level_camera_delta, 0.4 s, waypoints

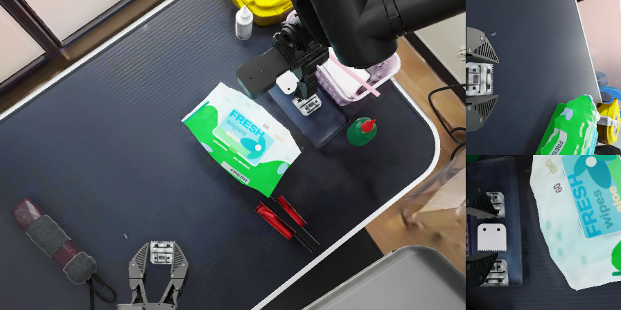R 110 899 312, 1 100 -1, -59 1 81, 51. L -131 932 -9, 1 58 81, 100 0 -1, 45. Camera 960, 0 98 18, 100 0 0

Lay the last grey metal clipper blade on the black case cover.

R441445455501517502501 L510472539501499501493
